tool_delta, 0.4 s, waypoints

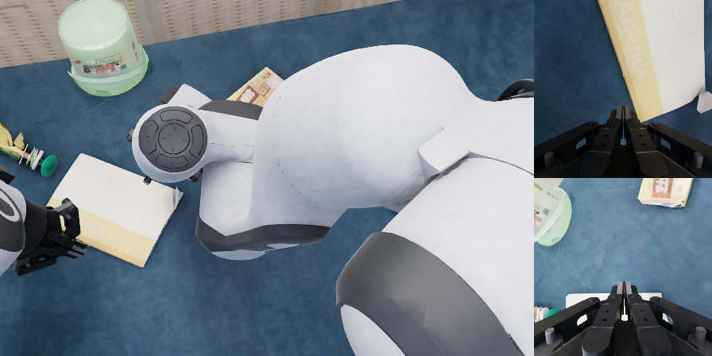R -168 759 431, -22 87 43, 82 41 -41, 1. L -296 777 280, 30 95 9, 63 -27 72, 1. Camera 859, 0 89 46, 100 0 0

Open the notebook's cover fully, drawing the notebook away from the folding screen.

R491498535505503492499 L507497521498498481499
